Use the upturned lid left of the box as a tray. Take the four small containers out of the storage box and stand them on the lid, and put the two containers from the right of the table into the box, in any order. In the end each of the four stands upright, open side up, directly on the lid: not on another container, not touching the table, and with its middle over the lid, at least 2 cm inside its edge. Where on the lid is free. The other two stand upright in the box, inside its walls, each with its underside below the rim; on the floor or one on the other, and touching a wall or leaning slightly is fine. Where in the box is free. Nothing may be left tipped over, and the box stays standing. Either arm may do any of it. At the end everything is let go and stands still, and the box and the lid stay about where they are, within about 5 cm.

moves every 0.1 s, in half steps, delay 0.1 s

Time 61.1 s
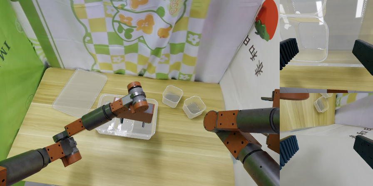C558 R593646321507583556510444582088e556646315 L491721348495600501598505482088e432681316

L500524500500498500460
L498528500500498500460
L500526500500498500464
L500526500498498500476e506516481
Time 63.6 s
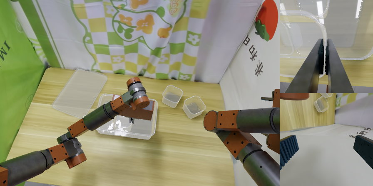C558 R593646321507583556510444582088e556646315 L491715348495600501598505483002e437680314

L502472502
L500478502
L500490500
hold
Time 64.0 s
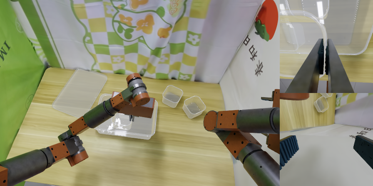C558 R593646321507583556510444582088e556646315 L491710348495600501598505483002e438678315

hold
hold
L497500506e500500502
L489498526e497496504
L478496547502500498499e491494509
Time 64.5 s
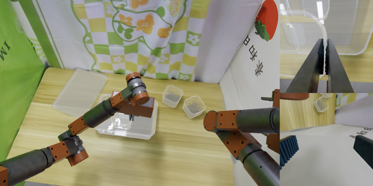C558 R593646321507583556510444582088e556646315 L490710350495600501598505483002e438678316

L464496569e488490514
L448496585504500499499e484486518
L434492597504502499499e480484521
L420492603504502499499e481480523
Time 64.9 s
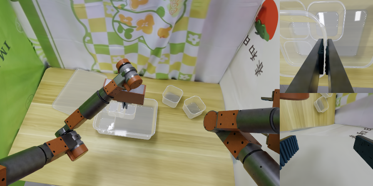C558 R593646321507583556510444582088e556646315 L482709366496600503598504482002e436675319

L408492602504502501499e479480523
L400494597502506502499e479476525
L391496593500506502499e479476525
L387498579498508502499e479476523
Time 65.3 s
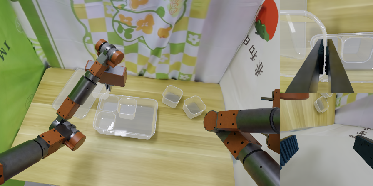C558 R593646321507583556510444582088e556646315 L461708388496600506597506478002e431671324

L390500566498510500499e478476521
L394504556498510500499e480478519
L403506543498510500499e482478518
L415506531496510501499e486478516
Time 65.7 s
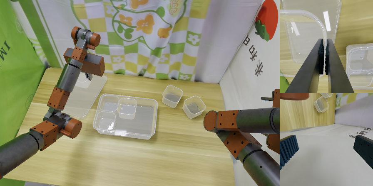C558 R593646321507583556510444582088e556646315 L437708402495600505595506470001e427666328

L428506521496510501499e488480514
L445506515496510499499e489484511
L461506509496508499499e493488509
L478502505e497494504
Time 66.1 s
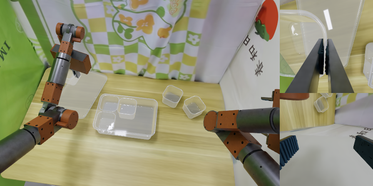C558 R593646321507583556510444582088e556646315 L423710406495600502593505463001e425662331

L492500501e498500500
hold
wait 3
L502512504
L503524506
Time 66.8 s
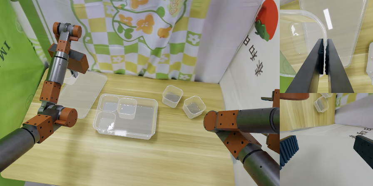C558 R593646321507583556510444582088e556646315 L421711407495600502592505462001e424662331

L502526504
L502526504
L502524504500502500499
L500526502
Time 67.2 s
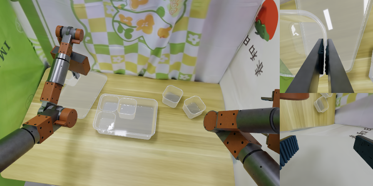C558 R593646321507583556510444582088e556646315 L422716408495600502592505462001e424662331

L500528500
L500522498
L500522498
L500526500
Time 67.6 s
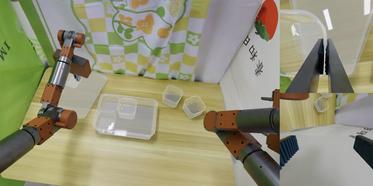C558 R593646321507583556510444582088e556646315 L422721408496600502592505461001e423664330

L500524500
L500522500
L500524500
L500518498
